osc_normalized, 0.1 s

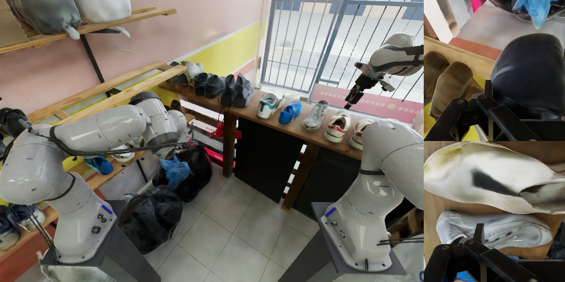R 561 -675 158, 6 22 -97, -88 46 5, 89. L 632 322 -124, 68 27 -69, -68 59 -44, 68. Camera -331 -22 720, 74 5 -67, 3 -100 -4

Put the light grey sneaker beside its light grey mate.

[0.018, 0.025, -0.003, -0.002, 0.000, -0.107, -1.00, -0.040, -0.018, 0.017, 0.008, 0.009, 0.012, 0.03]
